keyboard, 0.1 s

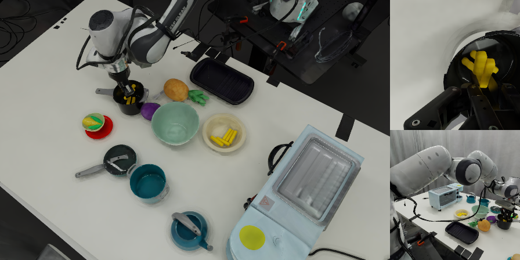R -249 910 633, -1 100 1, 56 1 -83, 21. Camera 981, 1 89 46, 100 -1 0

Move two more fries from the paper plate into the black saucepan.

> d1 x20
